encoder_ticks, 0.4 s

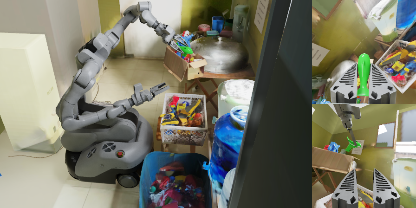R joints -86 -20 -25 -135 -15 11 -7, 428 28 748, 85 44 27, 39 -89 22, 67. L joints -85 70 92 -128 -133 79 49, 540 211 939, 79 -4 -62, -50 -63 -59, 47. Camera 523 -1551 1684, -8 82 -56, 100 10 0
1066,1815,1758,515,1880,2172,1966,67,1081,2843,3094,591,535,2949,2601,47

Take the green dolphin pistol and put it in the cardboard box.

1066,1815,1758,515,1880,2172,1966,69,818,2604,3458,811,727,2951,2290,3
